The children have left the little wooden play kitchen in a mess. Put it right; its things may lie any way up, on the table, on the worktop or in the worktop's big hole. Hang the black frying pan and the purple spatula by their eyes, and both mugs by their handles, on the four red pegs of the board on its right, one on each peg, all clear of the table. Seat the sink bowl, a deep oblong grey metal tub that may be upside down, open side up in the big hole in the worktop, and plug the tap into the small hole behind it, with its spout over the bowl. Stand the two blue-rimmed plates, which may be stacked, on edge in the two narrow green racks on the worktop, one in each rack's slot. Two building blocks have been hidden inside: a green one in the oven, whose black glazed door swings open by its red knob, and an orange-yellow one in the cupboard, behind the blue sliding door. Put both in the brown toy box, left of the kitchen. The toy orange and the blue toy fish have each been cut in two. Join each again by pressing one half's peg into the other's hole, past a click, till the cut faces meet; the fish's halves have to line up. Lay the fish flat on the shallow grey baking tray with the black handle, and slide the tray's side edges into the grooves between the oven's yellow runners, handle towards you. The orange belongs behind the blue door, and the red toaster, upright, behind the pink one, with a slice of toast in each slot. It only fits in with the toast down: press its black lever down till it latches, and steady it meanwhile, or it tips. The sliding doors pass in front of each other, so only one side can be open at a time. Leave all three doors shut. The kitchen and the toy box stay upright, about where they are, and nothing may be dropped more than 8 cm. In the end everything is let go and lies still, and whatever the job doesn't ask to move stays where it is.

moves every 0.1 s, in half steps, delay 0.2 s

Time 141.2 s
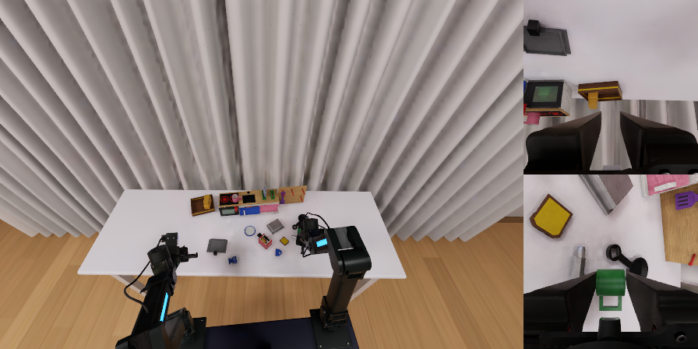C547 R546743383488576564515437577032 L415719351493564576400499491018

R511498533515476461490
R511498533515474463490
R512498531515474463490
R512498531515476461490
R513496533515476461490
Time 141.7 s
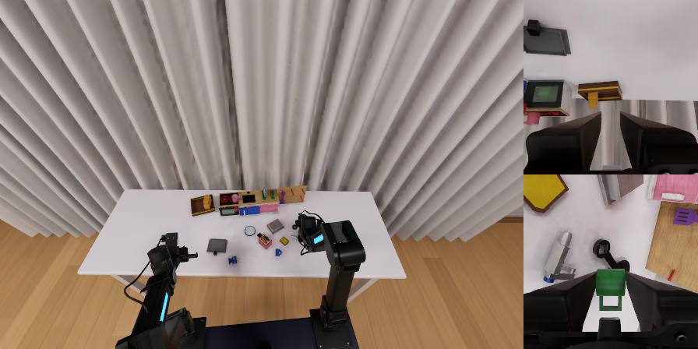C547 R548744390494571570480430569032 L415719351493564576400499491018

R511494535515476461490
R511496533515476463490
R514498531515476463490
R513496533515476463490
R513494533517476461490
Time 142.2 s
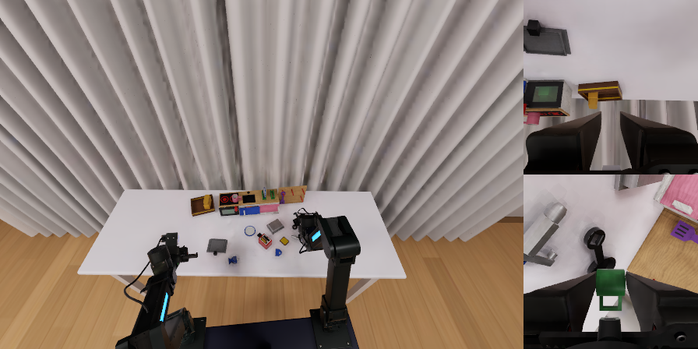C547 R549745397498565576449434556032 L415719351493564576400499491018

R511494533517476461490
R511496533517476461490
R511494533515474463490
R511494533515474463490
R507494533515474463490
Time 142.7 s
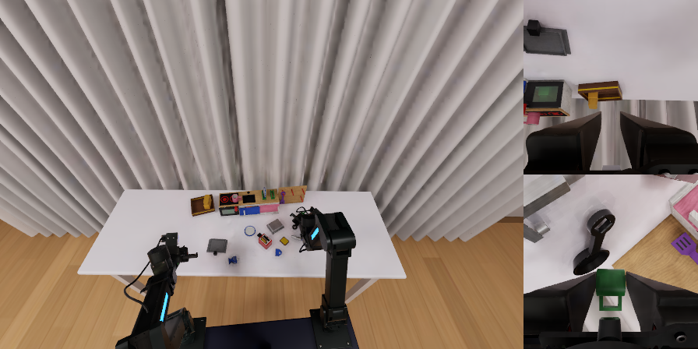C547 R552745403500557582424447537032 L415719351493564576400499491018

R506496531515474463490
R506496531517474463490
R508496531517474465490
R506494531515474465490
R502492520512482477490
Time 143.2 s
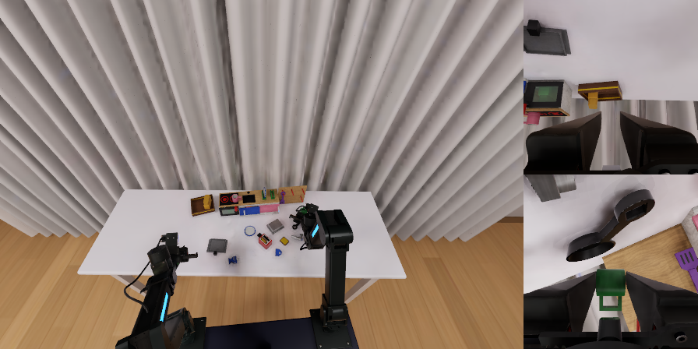C547 R554746410498550587407467517032 L415719351493564576400499491018

R501494516510484479490
R501498518510484479490
R504496520510482477490
R503496518510482477490
R503496518512484479490
